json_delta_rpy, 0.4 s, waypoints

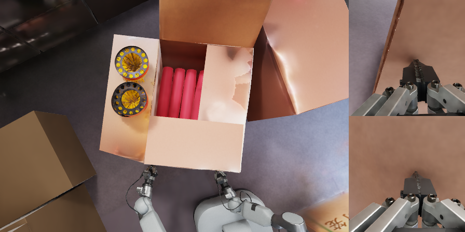R 434 47 397, 94 14 -31, 24 -91 32, 0. L 574 440 478, 78 -38 -50, -21 -91 37, 0. Camera 723 268 1794, 8 -2 -100, -24 -97 0

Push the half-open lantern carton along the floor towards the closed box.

{"right": {"position": {"x": 17.3, "y": 5.0, "z": 11.7}, "rotation": {"roll": 0.9, "pitch": -1.5, "yaw": -0.6}}, "left": {"position": {"x": 26.7, "y": -0.2, "z": 29.2}, "rotation": {"roll": -0.4, "pitch": -3.4, "yaw": 0.4}}}
